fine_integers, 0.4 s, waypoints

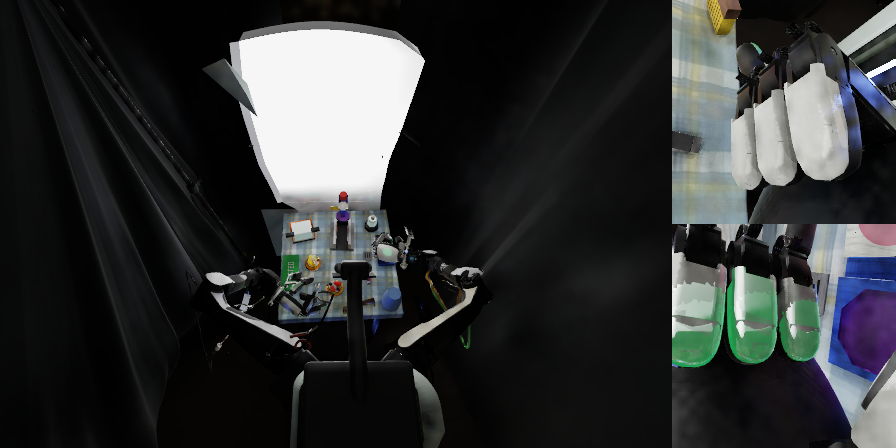R 530 -192 59, 62 0 -79, 1 -100 1, 75, tips 46 128 71, 58 31 86, 27 85 -5, 45 78 -12, 57 80 -32. L 270 104 99, 43 -63 -64, -88 -44 -15, 89, tips 31 -132 75, 37 -17 85, 18 -76 6, 34 -76 -8, 49 -75 -21. Camera -171 38 1256, 55 -1 -84, -1 -100 0
52963,-19158,5855,29607,170,10263,7510,4605,12820,7078,5775,3132,8573,2711,8492,-452,4499,7810,-1212,5653,8049,-3169,26999,10361,9910,21542,-14385,11199,8930,3068,-13194,7508,3660,-1723,8506,1841,-7604,551,3360,-7553,-789,4850,-7528,-2114

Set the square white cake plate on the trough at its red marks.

52952,-19156,5862,29608,174,10262,8124,4616,12759,7080,5785,3206,8563,2711,8492,-452,4499,7810,-1212,5653,8049,-3169,28984,7280,9409,21964,-12892,10336,9472,3076,-13168,7511,3667,-1751,8506,1841,-7604,550,3359,-7553,-790,4849,-7527,-2115
